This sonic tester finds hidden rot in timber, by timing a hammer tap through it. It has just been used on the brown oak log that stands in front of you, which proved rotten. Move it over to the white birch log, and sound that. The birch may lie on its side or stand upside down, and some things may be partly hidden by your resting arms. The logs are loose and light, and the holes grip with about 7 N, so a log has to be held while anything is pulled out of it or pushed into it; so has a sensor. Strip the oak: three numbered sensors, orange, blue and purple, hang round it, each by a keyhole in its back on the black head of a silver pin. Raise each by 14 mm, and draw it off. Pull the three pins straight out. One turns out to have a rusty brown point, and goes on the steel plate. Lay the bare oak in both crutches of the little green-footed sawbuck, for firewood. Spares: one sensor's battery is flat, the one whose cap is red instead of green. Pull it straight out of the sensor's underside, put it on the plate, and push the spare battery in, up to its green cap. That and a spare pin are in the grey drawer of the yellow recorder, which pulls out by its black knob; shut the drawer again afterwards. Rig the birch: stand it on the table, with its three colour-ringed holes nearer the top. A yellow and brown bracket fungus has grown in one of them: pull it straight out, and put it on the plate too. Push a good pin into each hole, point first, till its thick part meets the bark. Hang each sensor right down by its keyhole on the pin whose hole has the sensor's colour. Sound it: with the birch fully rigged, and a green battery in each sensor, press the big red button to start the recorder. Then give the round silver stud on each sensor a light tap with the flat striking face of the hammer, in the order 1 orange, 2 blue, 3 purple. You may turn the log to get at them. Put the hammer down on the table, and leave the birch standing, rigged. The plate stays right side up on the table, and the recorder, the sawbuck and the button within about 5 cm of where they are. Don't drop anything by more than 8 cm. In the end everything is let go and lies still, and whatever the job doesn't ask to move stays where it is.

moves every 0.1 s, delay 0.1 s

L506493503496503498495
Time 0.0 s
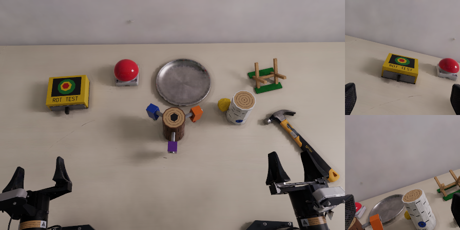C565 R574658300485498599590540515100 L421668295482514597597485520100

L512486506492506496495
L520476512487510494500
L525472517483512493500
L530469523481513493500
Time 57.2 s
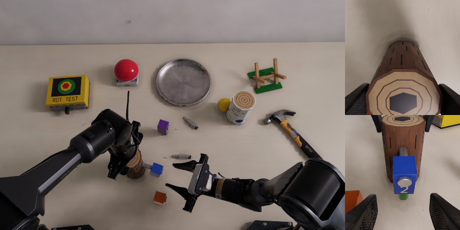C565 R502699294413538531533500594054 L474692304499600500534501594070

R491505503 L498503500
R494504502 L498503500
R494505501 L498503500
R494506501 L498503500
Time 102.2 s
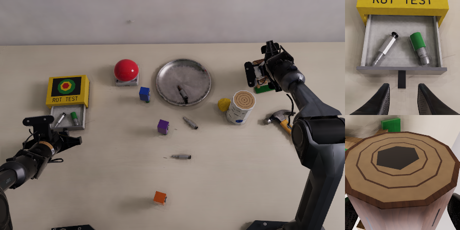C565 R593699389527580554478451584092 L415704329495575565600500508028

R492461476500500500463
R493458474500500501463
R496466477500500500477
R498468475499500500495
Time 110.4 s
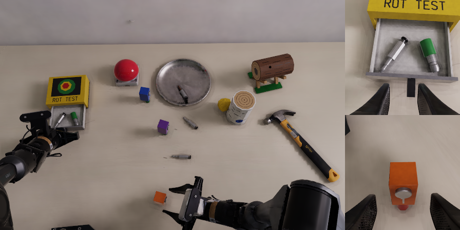C565 R499707278418551524528500596055 L410703334487579561599504516029

R485507505 L481494518489488503500
R491506503 L492494514487490500500
R494505501 L499493515485489497500
R497504499 L507489517482489494500
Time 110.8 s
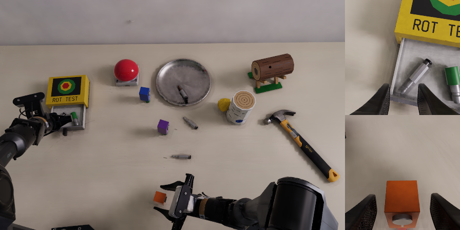C565 R494708280417551524528500596055 L404701341478586547595508530029

R499504499 L515487515481489491500
R501504499499499498463 L526485510479491489500
R502503498499499498463 L534484506479493487500
R502503497499499498478 L536487502481497487500
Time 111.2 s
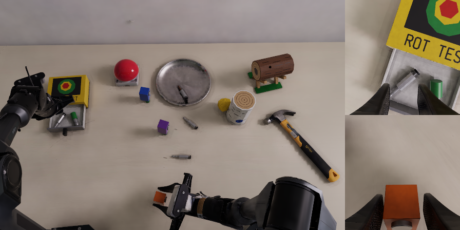C565 R493708280417551524528500596034 L408697347483594529592505539029

R502504498499500498491 L535491500484499488500
R502503498499500498491 L524495498489500492500
R502503499499500498491 L514505497493501496500
R502503499 L508511498496501499500
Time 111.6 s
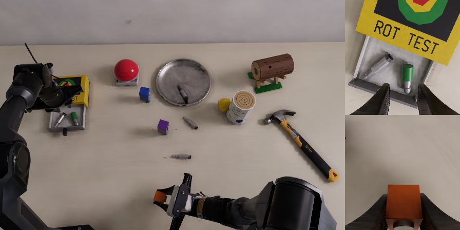C565 R493708280417551524528500596028 L417695348494599514591500542029

R502502499 L505513499
R502498499 L504512500
R502495499 L503509501
R501493499 L503508501
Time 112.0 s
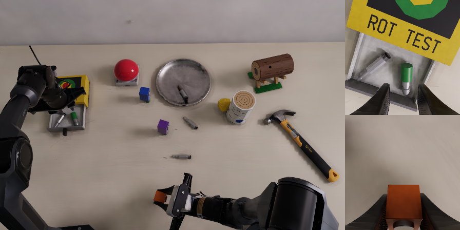C565 R494708280419553524528500596028 L418699348494599512591500541029

R500491500 L503506500
R498488500 L503503500
R497485500501499503490 L503501499
R496484501502499504490 L503500499
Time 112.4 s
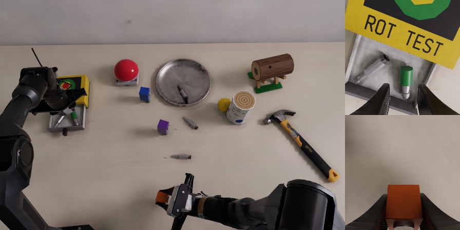C565 R495708279421556523528501596028 L418701348494599512591500541029

R495485501502499504490 L503500499
R495487501502500505490 L503500499
R494488502502500505490 L503499500
R494488502502500505490 L501499500
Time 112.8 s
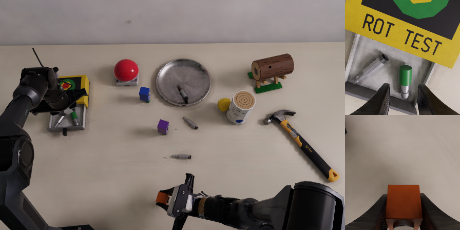C565 R495707279421557523528500596028 L419701348494599512591500541029

R494488503502500505490 L500499499
R494488503502500505490
R495490502501500505490
R495491502501500504490
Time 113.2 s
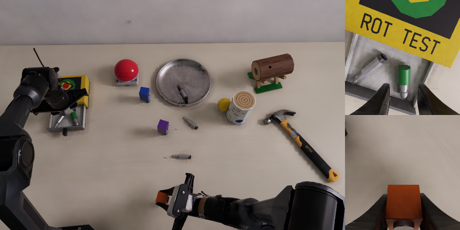C565 R495706279420555523528500596028 L419701348494599512591500541029

R496493501501500503490
R498497501
hold
hold
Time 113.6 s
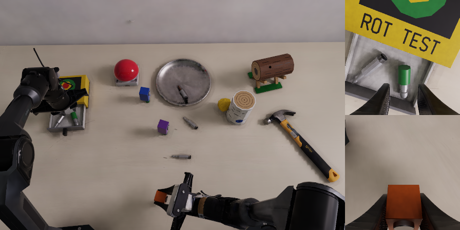C565 R494704279418553523527500596028 L419701348494599512591500541029

hold
hold
R495498507497504502490 L500507501
R489494514495508505490 L500515502
R484491522491513509490 L500525503500501500500
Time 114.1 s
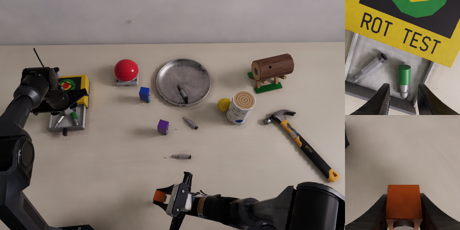C565 R492702280417550524529502596028 L419702348494599511591501541029

R483492528489516510490 L499532505
R483491531487518511490 L499532506
R483491532487518512490 L500528506
R484491532487518513490 L499518505
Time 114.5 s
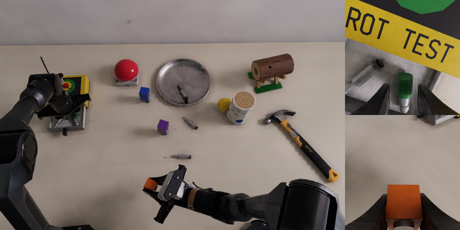C565 R485698289416543533544519588028 L419711348495599510591501541029

R485491532487517513490 L500511504502502500500
R486491532487517514490 L500506503
R487491532487517514490 L500504503
R488491531488516514490 L499503503501501500479
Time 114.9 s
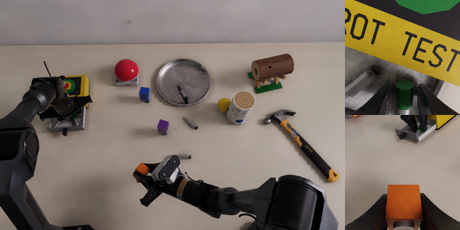C565 R478694299417535543555538574028 L419713349495599511592500540029

R489491531488516515490 L499503502500501500479
R491491531488515515490 L500503502500501500491
R492491531487515516490 L499502502500500500493
R493492531488515516490 L499498502500500500493
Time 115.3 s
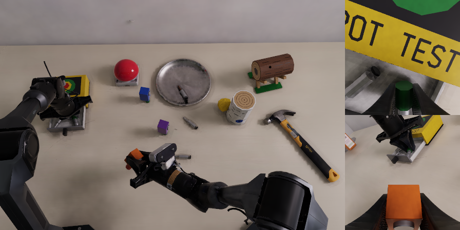C565 R474690307419528552558555560028 L419713349495599512592500539016

R493492531488515516490 L500494501500500500493
R495492531488514516490 L504482498500497499490
R496492530488514517490 L509470494499493499490
R497494527489512516490 L516461489499488499490
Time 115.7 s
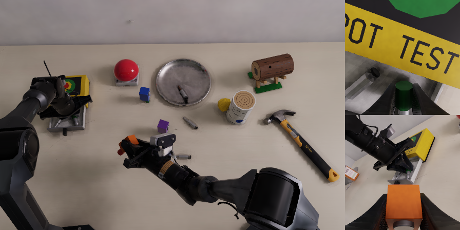C565 R471686317424521561554572543028 L419712349495599512592500540016

R497495525490511515490 L522456485500484498490
R499497521492509512490 L520461484500484499490
R499497522492510513490 L521470480499482499490
R499496524491511515490 L523478475498479499490
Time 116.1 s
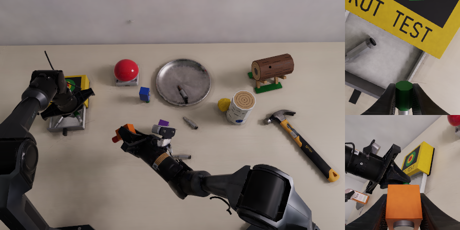C565 R469682326429515569544586527028 L426700345494599511583498556016

R500495526490512517490 L525492471498476499490
R501495527490512518490 L525504470498475499490
R502497522492509514490 L523512469498475500490
R502499516494507510490 L522514470499475500490
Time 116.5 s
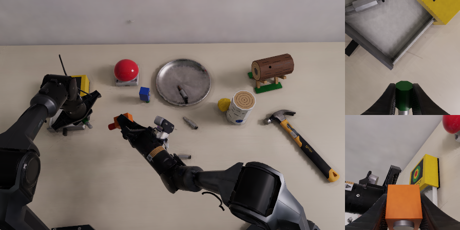C565 R468680333435510575531594514028 L434700337493600506568500573016

R502502509497504505490 L520513472501475500490
R502503505498502502490 L519512472502475501490
R502504503 L517512471502475501490
R501504502 L516511470502475501490
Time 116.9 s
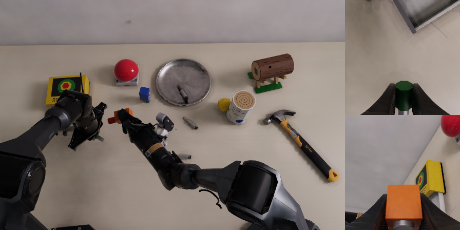C565 R468679336437508578525596510028 L442707325490599502542502591016

R501504501 L510506479502483501490
R501504501 L507505482502485501490
R501504501 L506505483502487501490
R501503501 L506506482502487501490
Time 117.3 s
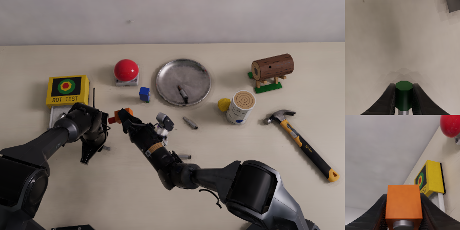C565 R468679336438509578525596509028 L446711318488599501524502597016

L504502487501491500490
L502503492501494500490
L501504494501495500490
L501506494501496500490
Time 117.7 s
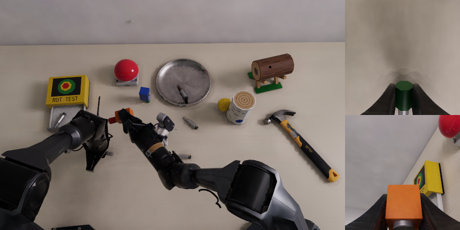C565 R468680336438509578525596509028 L447713315488599501516501599016

L501504495501497501490
L500505496
L499507497
L498508497
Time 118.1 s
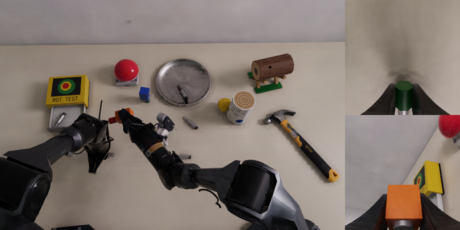C565 R468680336438509578525596509028 L448714314488599502513499599016

L498507497
L499505497
L499503497
L498502496
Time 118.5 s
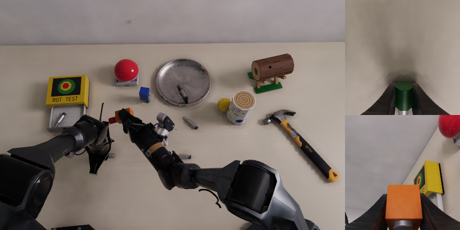C565 R468680336438509578525596509028 L448716314488599502513499599016

L498501496
L499501496499500501514
L499501496499500501512
L498501496499500501508
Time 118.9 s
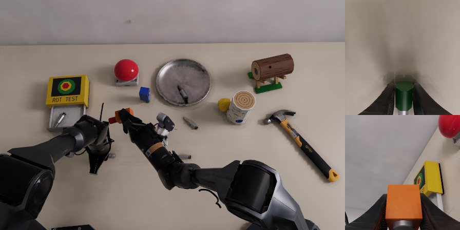C565 R468680336438509578525596509028 L448717314488599502513499599027

L498501497
hold
hold
hold
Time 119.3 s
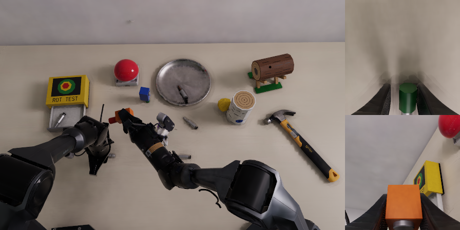C565 R468680336438509578525596509028 L448717314487599502513500599027

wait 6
L501492500
L502484500
L503470499
L504458499501502499500
L503467499
L500470492501507497511
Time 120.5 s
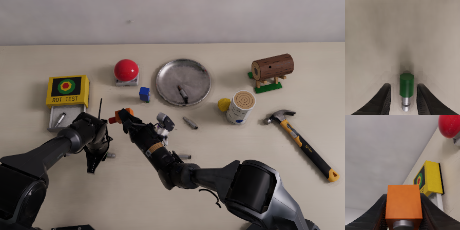C565 R468680336438509578525596509028 L448707314487599503515499599027

L497469486501512496511
L494468479502517495505
L491471474502520495500
L491476472503522495500
